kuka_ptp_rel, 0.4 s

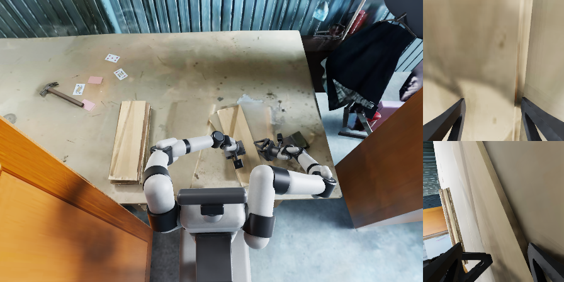R joints -23 64 -48 -80 119 36 -26, 422 -252 41, 52 71 -47, -28 -38 -88, 68. L joints -48 6 -79 -73 -43 -12 -55, 388 -136 23, 3 -22 -98, -19 96 -22, 57. Camera -184 -4 1292, 46 0 -89, -3 -100 -2

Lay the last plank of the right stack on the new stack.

R: PTP_REL {A1 0.52, A2 1.56, A3 -1.20, A4 -2.29, A5 0.55, A6 -1.81, A7 -0.09}
R: GRIP(69.5)
L: PTP_REL {A1 0.13, A2 0.75, A3 -0.71, A4 -1.90, A5 0.08, A6 1.43, A7 -0.28}
L: GRIP(56.0)
